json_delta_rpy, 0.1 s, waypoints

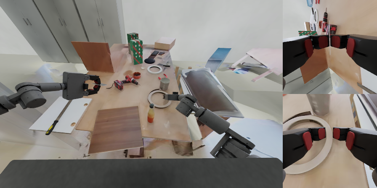R 809 -285 18, 70 -4 -72, -7 -100 -2, 8. L 806 374 196, 74 -36 -57, -51 25 -82, 1. Base. Head 0 46. Camera 138 2 737, 71 0 -71, 0 -100 -1

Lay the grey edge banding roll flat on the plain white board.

{"right": {"position": {"x": -1.0, "y": 1.4, "z": 0.3}, "rotation": {"roll": -0.5, "pitch": 0.1, "yaw": -0.2}, "grip": 0.06}, "left": {"position": {"x": 0.3, "y": 0.2, "z": 0.4}, "grip": 0.00}, "base": {"forward": 0.0, "left": 0.0, "turn_left": 0.1}, "head": {"pan": 0.0, "tilt": -0.2}}
